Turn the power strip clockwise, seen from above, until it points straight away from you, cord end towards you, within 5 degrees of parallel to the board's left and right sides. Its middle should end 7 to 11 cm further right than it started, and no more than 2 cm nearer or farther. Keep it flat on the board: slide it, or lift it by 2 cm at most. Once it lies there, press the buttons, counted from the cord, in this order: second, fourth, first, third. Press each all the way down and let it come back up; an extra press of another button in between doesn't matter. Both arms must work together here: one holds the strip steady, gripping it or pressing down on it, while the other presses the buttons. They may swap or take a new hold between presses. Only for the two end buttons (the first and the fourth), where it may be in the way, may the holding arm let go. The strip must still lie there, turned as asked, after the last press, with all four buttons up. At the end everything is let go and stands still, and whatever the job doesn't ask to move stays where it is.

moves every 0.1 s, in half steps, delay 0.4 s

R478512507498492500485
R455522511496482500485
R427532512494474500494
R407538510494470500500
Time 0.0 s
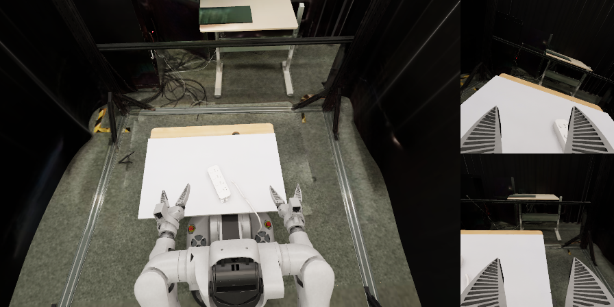C560 R562776364495538593600500505119e549733203 L435770359498533594594468514119e455733196

R397538506494470498500
R398538502496474498500
R400536496496476498500
R402538492494476498500
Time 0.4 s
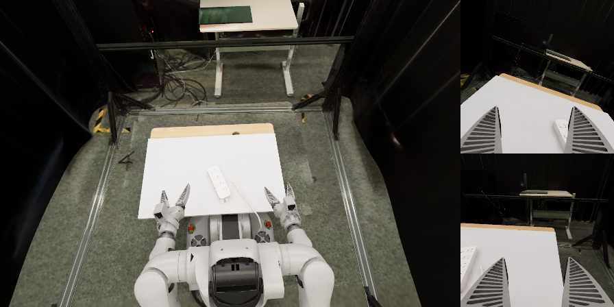C560 R551781366483541590598500518103e554738205 L435770359498533594594468514119e455733196

R402536490494478498500
R402536490494480496500
R406538490496482496500
R408538492496482496500
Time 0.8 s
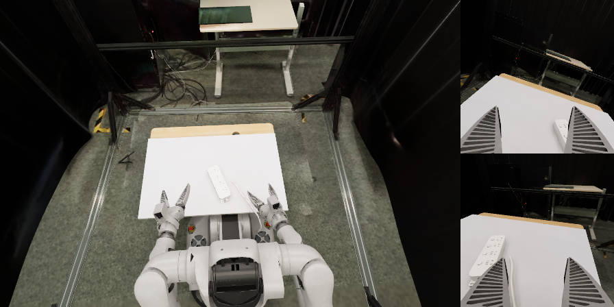C560 R530789365467544583593501536103e561744209 L435770359498533594594468514119e455733196

R410542496494482496500
R412544501494482494500
R429540508496486494500
R447534515498490496500
